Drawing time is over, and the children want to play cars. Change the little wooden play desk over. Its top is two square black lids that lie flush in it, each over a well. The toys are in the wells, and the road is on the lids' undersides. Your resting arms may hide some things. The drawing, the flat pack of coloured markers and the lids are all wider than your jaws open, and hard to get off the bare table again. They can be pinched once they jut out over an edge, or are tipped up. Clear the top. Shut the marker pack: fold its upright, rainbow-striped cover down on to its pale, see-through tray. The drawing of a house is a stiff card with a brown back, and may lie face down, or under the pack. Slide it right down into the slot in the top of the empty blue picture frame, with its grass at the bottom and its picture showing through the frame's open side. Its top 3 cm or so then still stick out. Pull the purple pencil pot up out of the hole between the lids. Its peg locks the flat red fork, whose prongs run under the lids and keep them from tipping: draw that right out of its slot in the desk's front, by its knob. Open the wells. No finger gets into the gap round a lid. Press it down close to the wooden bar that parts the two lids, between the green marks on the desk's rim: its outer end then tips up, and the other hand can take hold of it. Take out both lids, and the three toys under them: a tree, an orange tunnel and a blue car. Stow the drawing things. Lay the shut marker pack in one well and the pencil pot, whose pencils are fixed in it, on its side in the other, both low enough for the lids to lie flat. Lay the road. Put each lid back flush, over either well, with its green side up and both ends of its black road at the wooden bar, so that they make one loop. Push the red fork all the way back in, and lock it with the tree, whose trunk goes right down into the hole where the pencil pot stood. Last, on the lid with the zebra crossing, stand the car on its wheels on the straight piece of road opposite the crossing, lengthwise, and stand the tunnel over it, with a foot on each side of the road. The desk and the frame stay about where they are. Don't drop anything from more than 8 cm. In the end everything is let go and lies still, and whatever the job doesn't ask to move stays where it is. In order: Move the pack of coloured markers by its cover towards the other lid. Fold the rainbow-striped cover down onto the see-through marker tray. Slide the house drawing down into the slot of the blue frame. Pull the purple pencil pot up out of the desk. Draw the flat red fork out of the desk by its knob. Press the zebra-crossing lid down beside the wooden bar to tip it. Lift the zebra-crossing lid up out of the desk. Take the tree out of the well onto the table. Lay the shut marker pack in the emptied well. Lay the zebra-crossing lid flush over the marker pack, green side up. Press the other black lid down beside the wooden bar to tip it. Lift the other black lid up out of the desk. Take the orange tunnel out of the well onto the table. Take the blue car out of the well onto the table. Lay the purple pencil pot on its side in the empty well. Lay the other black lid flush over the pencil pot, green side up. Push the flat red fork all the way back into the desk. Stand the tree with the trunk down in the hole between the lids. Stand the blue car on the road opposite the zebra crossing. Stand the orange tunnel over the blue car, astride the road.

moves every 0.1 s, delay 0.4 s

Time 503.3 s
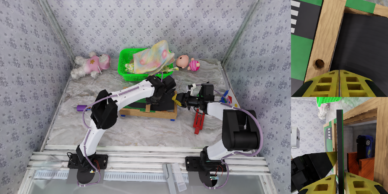C556 R531687372414536537538593497006 L507695372495595530598500518000

L499501498
hold
L499501498
L499501498
L499501498
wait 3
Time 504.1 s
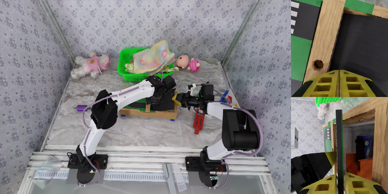C556 R531687372415537537538592497005 L507695372495595531598499518000

L499494499
L499487498
R500498499 L499475498498503501500
R501498499 L498464498498506501500
R506493498 L494468498497518503500
R510489497 L488481495494529507500
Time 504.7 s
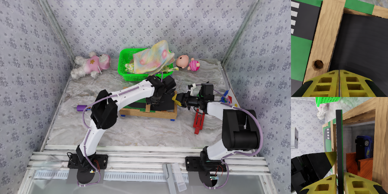C556 R531687372415537537539592497006 L507695372495595531598499518000

R516484495 L484489494494538508500
R519479492 L483486495496544505500
R521473490501498503495 L485482495499548503500
R520468489502497503496 L493476498502550498500
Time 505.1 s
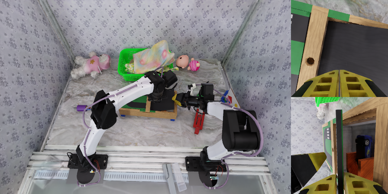C556 R531687372415538537540592497006 L511687373504595530599493510000

R520465488502497503495 L498473500506552496500
R519464486502497503495 L499475499508552495500
R521473491500504498495 L499476499511552495500
R522482496499511494495 L499475499514552493500
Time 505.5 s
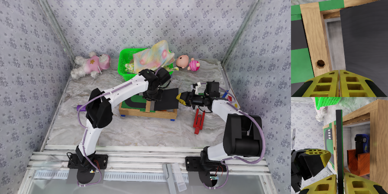C556 R537682371417540538541591494006 L506688371508598520596497473000

R527489506499523490495 L500475499514545493500
R536493518499535486495 L501475500513538494500
R544490525501544489495 L503477501511526495500
R551487531504550493495 L502482500508517497500
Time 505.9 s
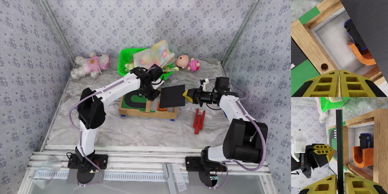C556 R544673369419542541544590494006 L505686371521596515574494433000

R555476532509552500495 L500485499505510498500
R557465531515553505495 L498485500504506498500
R556453525521551510496 L498485500504504498500
R556444520525549514496 L497485501504503498500
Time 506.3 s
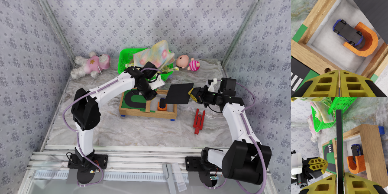C556 R551669370440552561552583480006 L505683370531594514549497413000

R549446515525541514496 L497486501503502498500
R542451511524533513496 L498490501
R529465509519522509496 L499496500
R520475508514514506496
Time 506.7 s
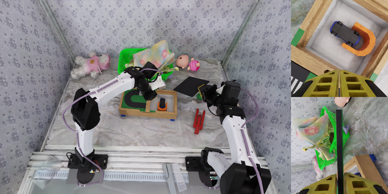C556 R565662374474546585538586465005 L505682370533593514544498410000

R513480508512509503496
R510482508511507501496
R509482507510505500496
R508483507510505500496
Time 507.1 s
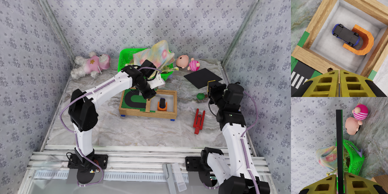C556 R575653375496533594520593468005 L504679370535592516543499410000

R507483506510504500496
R506484506509503500496
R504484505508501499496
R502485504507500499496
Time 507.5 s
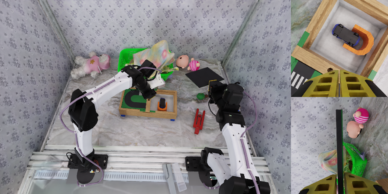C556 R577653375499532595517594469005 L504679370535592516543499410000

R501489503505500499496
R500495502
hold
hold
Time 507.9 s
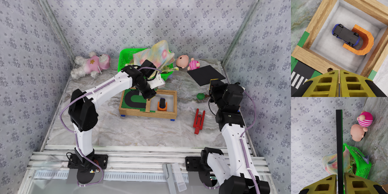C556 R578650376502527596516595473006 L504679370535592516543499410000

R500503500
R500504500
R500503500
R500503500
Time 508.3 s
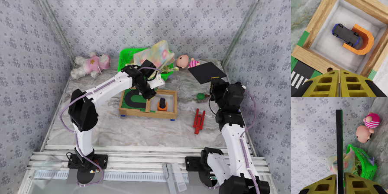C556 R578647376502522597516596478006 L504679370535592516543499410000

R500503499
R500502499
R500502499
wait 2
L503503499498495502540
L506505498497489502540
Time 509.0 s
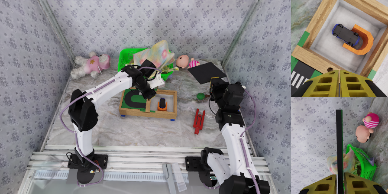C556 R578648376502523597516596477006 L504679370535592516543499410000

L511510497494478504540
L515520493491469507529
L517525492490462509521
L513528492491457510507
L509526493494454510500
L507524493497453509500
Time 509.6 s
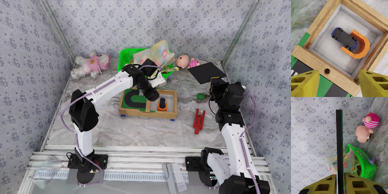C556 R578648376502523597516596477006 L507677369535592517552496415054

L507522493500452508500
L506522492502453507500
L502520495504459507500
L498518497505466507500
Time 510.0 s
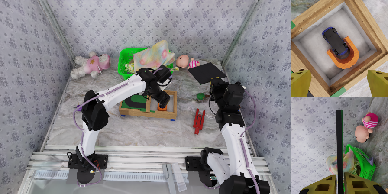C556 R578648376502524597516596476006 L516681365524595518579492439067

L493515502504476507500
L490512505504485507500
L489512506503491507500
L490512505503494507500
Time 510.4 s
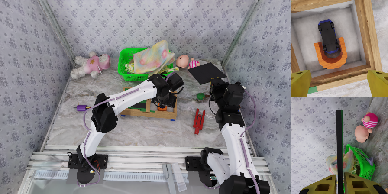C556 R578649376502524597516596476006 L522684361514596524596493473067

L492512504503496507500
L492512505503497507500
L493511503503498507500
L495509502502499505500
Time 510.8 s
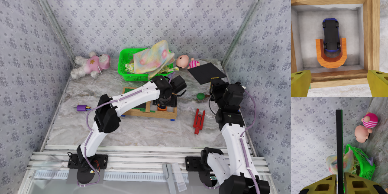C556 R578649376502524597516596476006 L522684361510596527599493487067

L497505500501500503500
L499502499
L499502498
L499503498
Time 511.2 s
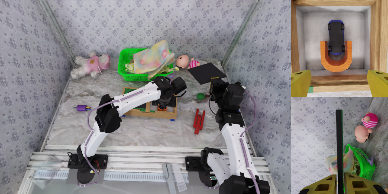C556 R578649376502524597516596476006 L521686362506595529599497490067

L499502498
L499503499
L499502499
hold
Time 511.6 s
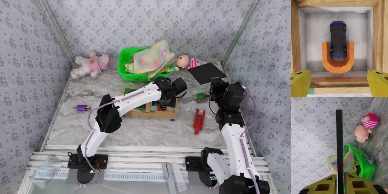C556 R578648376502524597516596476006 L520687362504595531600499490067

hold
hold
hold
hold
hold
